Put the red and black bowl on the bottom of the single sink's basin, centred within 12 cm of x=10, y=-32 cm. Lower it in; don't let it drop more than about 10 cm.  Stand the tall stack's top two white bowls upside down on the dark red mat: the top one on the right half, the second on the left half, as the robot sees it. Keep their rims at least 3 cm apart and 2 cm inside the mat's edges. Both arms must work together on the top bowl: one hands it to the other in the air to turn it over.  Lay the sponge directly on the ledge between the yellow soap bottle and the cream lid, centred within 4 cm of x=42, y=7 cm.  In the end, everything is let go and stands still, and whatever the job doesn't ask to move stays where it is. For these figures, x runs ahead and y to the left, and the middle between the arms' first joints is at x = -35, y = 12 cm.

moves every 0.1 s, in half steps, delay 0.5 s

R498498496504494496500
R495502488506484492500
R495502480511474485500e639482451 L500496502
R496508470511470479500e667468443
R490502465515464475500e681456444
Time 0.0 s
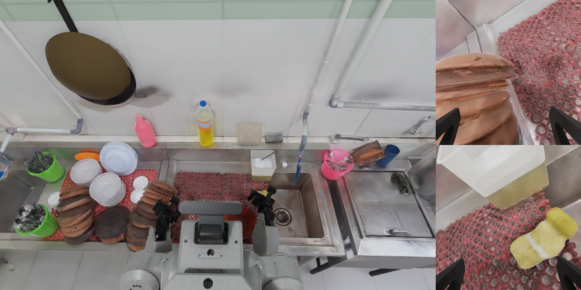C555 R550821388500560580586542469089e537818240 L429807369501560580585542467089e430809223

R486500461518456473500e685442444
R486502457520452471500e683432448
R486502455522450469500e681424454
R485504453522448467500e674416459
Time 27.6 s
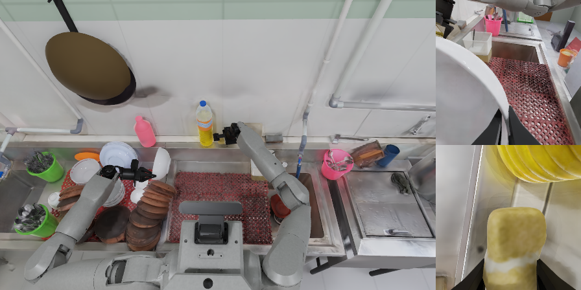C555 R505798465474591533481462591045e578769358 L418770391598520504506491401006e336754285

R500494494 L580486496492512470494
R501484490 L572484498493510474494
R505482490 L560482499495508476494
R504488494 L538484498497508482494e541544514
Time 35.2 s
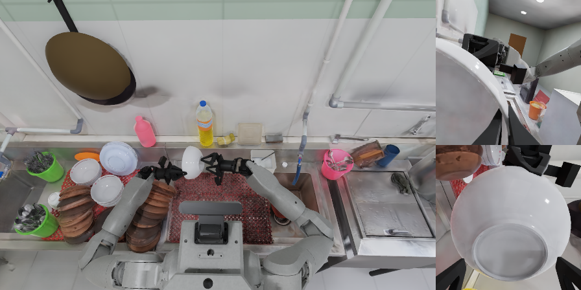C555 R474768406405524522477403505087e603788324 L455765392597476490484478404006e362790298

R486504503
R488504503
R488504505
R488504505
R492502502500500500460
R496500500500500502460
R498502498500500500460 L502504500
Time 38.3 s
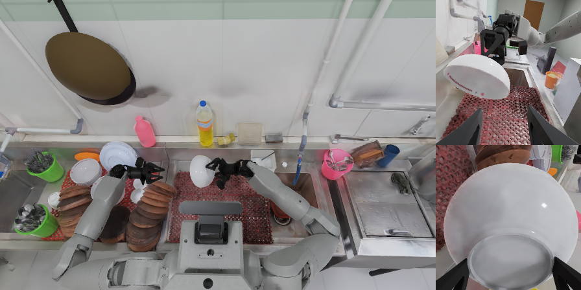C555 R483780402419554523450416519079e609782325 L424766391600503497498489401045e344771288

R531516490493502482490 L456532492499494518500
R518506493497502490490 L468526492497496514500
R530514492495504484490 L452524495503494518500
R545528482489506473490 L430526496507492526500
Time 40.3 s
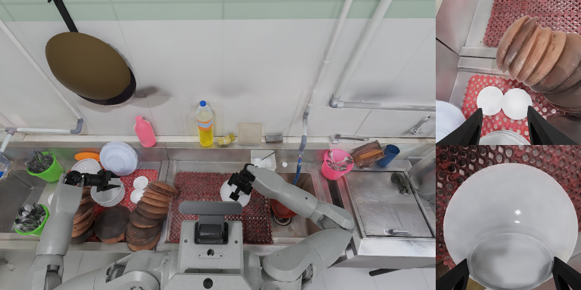C555 R521807386488599504413487548079e619767327 L364783388564572527512525404045e336756266

R514562497 L447546477500496530500
R514548507 L446554469500498536500
R510532505 L469540476499500522500
R510528493496500496490 L471540474497500520500e515528481
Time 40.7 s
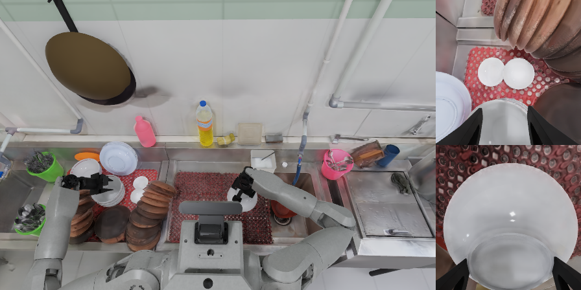C555 R527816386498600502414497552079e620766327 L354789386551581529510529405045e337757263

R504524492e500492508 L459544472498500530500e519534479
R504516498498500496514e501486510 L452548469498500536500
R506508500498500498511 L460550468498500532500
R506502500500500498511 L473534479497500520500e517526483
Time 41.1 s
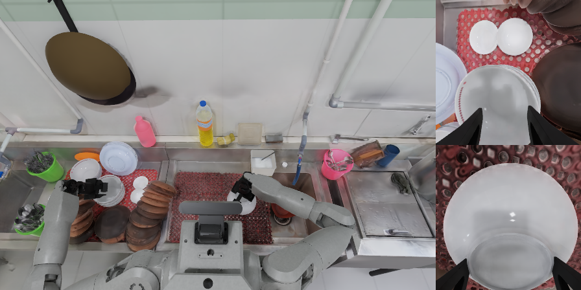C555 R527828386498600502415497552079e620766327 L344797382532589531504531405045e338758258

R510492495 L485524483497500512500e521534491
R510478495 L484516491501500510500
R510470495 L486510495502500508500
R508468498e509472511 L494506498
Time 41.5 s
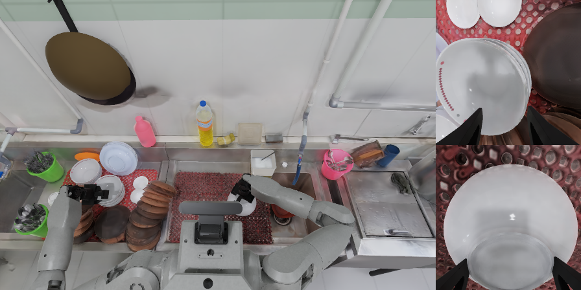C555 R526830386498600502414497551086e620765328 L335805377510595530496531405045e341763253

R512476497e509470511 L496502500e510520503
R514482499 L494502500e512522503
R514484501 L496500502
R512490495 L498504498
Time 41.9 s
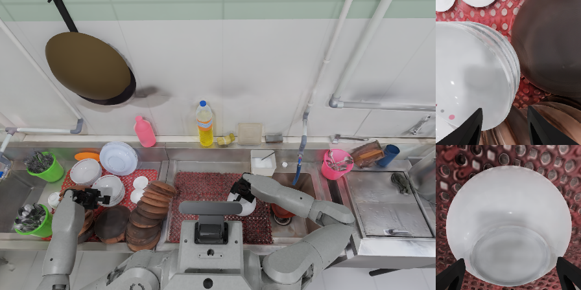C555 R526827386498600501414498551089e620764329 L333809374504596529493529405045e344766251

R513492491 L498504498
R510492493e508476506
R510494495e508474508
R512492501
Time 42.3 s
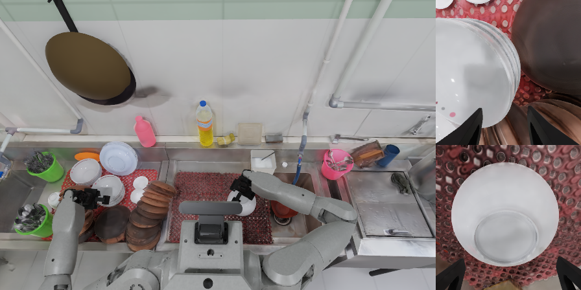C555 R526820387498600503414497551089e621760331 L332809374503595530493530405045e345768251

R512496503
R512506497
R512508495
R512508495
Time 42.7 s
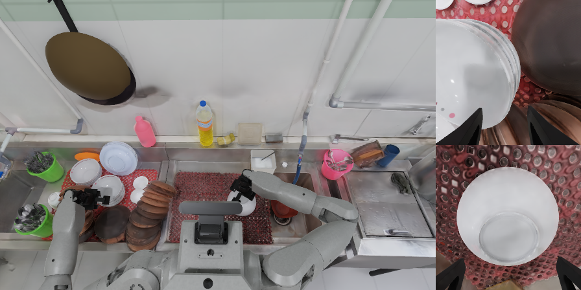C555 R526820385498600500414498551089e621758332 L332809374503596529493529405045e345769251

R510508495
R508506494
R504504496
R504504498
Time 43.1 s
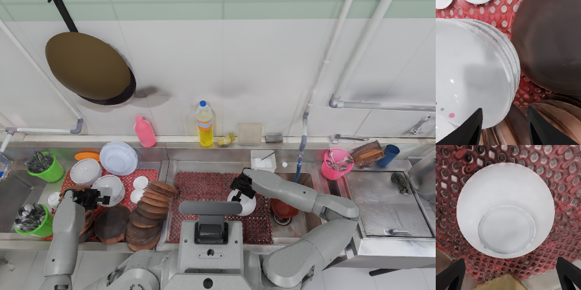C555 R526817387498600502414497551089e622756333 L332809374503596529493529405045e345769251

hold
hold
hold
L500512502494500502500
L502524506486500501500
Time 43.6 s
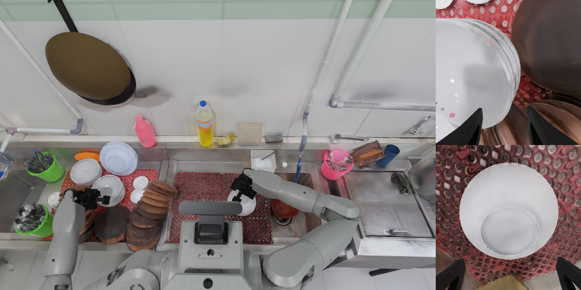C555 R527818386499600501414498551089e622756332 L332809374503596529493529405045e345769252

L501540510486500501500
L497538520492500502500
L497536518498498502460
L497532514500498500460
L498514508502500500469
L498502506502500500489
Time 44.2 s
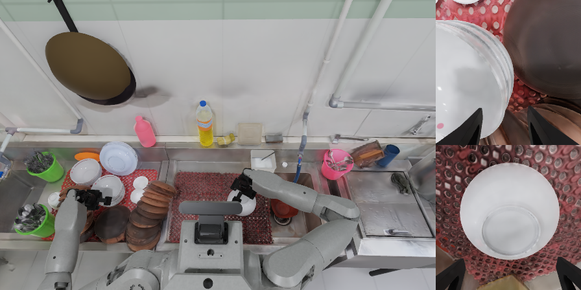C555 R527818386499600501414499551089e622756332 L333815374503597522492522403045e344768254

L498498500500498500495
L498498500500498500495
L498484504500498500495
L498470508
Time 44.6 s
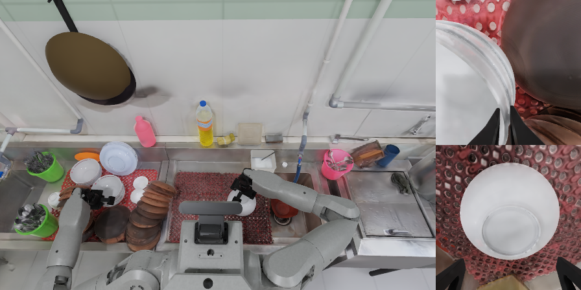C555 R527818386499600501414499551089e622756332 L333822376503598521492521402005e342766257

L497448510
L497432514
L499436516506500502495
L505450516506502500495
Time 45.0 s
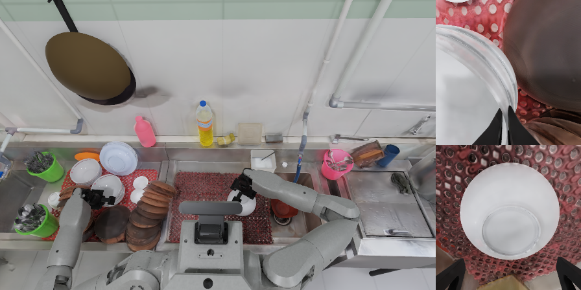C555 R527818386499600501414499551089e622756332 L333822376503598520492520402005e342766257

L506474508
L504488506e494486500
L504488508e494488500
L503486510
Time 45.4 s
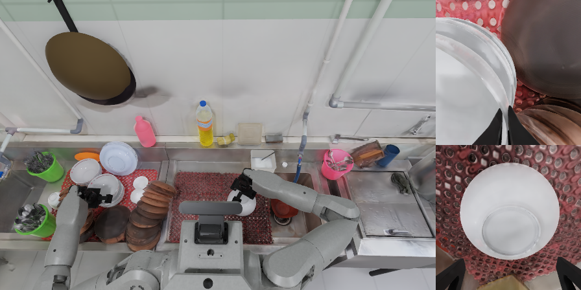C555 R527818386499600501414499551089e622756332 L331815376502598518494518402005e342765258

L503488510
L503488510
L501490510
L500492506
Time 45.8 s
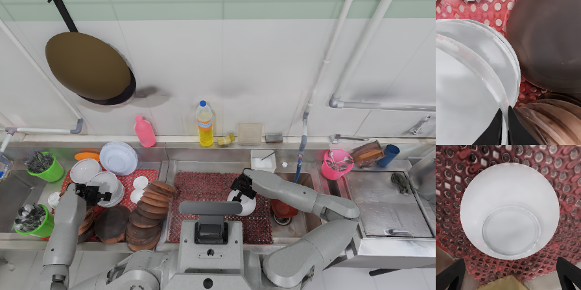C555 R527818386499600501414499551089e622756332 L332811376502598518493518402005e341764259

L500496504
hold
hold
hold
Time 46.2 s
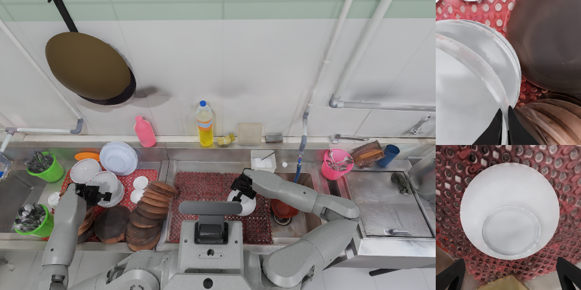C555 R527818386499600501414499551089e622756332 L332810377502598519493519402005e340763259

L512488505502500492495
L522474509503498484495
L531452516505498474495
L535438522508496468495
Re502482508 L521458515507498478495e492484506
Re504480508 L521462515505498478495e490478505
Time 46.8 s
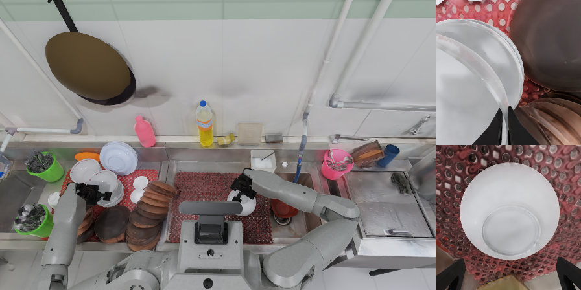C555 R527818386499600501414499551089e622756332 L333810377504598520494520402005e340763259

R500496502 L529458512502498472495
R499488510 L526468507501498476495
L527460516505498476495
R500506494 L539452516506496470495e492486508
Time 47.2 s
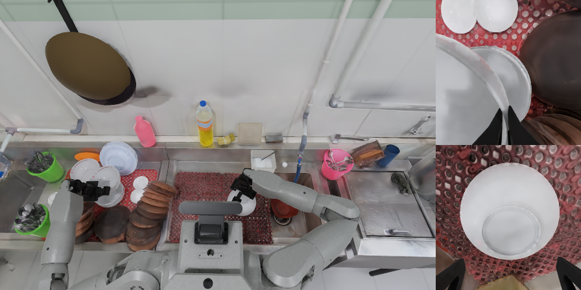C555 R527819385499600501414499551089e622755332 L339801381520595524499525403005e340764261

R500504498 L533462512503498476495e490478503
R494492502502498506500e506480502 L536468510499500480495
R486480505505498512500e510478499 L552472507496502472495
R491476510505498510500 L550474507499502474495
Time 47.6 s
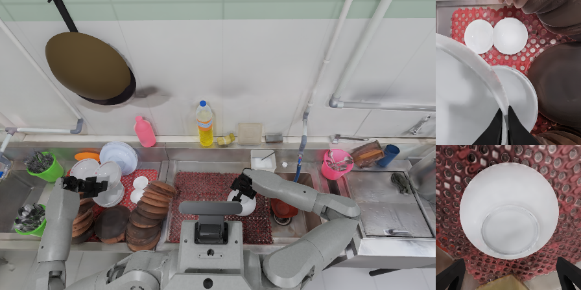C555 R527818386499600502414499551089e622754333 L345793383535590526504526404005e339761263

R485466513507496516500 L548472509499502478495e492484508
R477464511509494523500 L558472507495504474495e489476511
R480466507509496521500 L562478503495506474495
R481466509509496519500 L562484501493506478495
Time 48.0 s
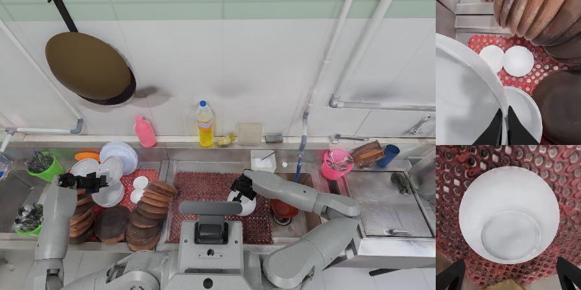C555 R526819385497600501414497551089e623753333 L353786386550582528511526404005e338759264

R477464509509494523500 L568478506493504474495
R475464509509494523500 L566478506493506474495
R479464509509496523500 L568474506495506476495e493482518
R478466507509496523500 L568472506495506474495e491482518
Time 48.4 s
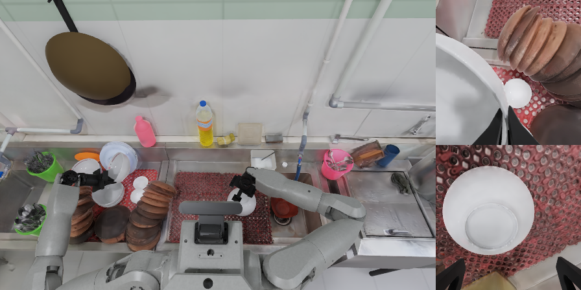C555 R523811388484598507414483548089e626750331 L364780387564572526514522403005e337757266

R480466505507496520500 L568476504495506476495
R478466507507494520500 L568482500493508476495
R475462509509494525500 L570478504493508474495
R476466507509494523500 L568476504493508476495
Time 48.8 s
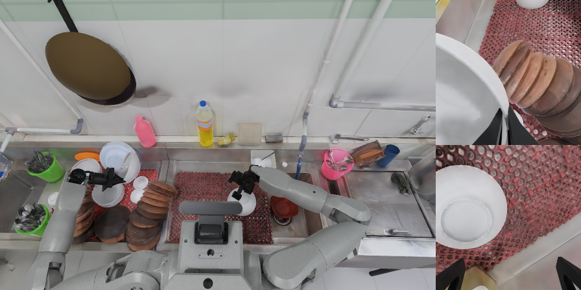C555 R518804391469594514416466543089e628748328 L377778388577561520515514402005e336756269

R480468505509496521500 L568472506495508476495
R478466507509496523500 L570470506495508474495
R478464507509494523500 L570474504495508474495
R479466509507494522500 L570472504495508476495e515534527
